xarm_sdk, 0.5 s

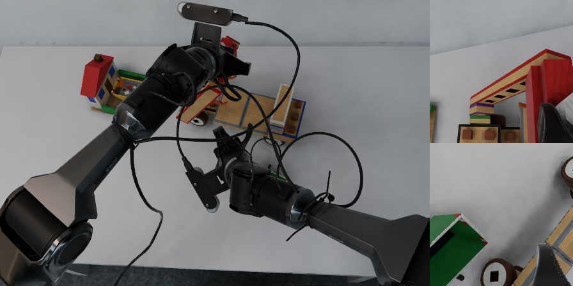R 308 8 125, 60 14 -79, 67 45 59, 24. L 452 26 258, 67 -21 -71, -29 -96 0, 21. Camera 1 -6 849, 41 6 -91, 1 -100 -6
right.set_servo_cartesian([307.6, 8.1, 124.8, 142.9, 10.0, 116.3])
right.set_gripper_position(202)
left.set_servo_cartesian([452.3, 25.7, 257.7, 179.7, -44.8, -16.5])
left.set_gripper_position(175)

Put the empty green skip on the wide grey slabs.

right.set_servo_cartesian([275.5, -28.1, 113.9, 147.8, -10.0, 101.4])
right.set_gripper_position(194)
left.set_servo_cartesian([452.5, 25.7, 257.8, 179.7, -44.9, -16.5])
left.set_gripper_position(0)
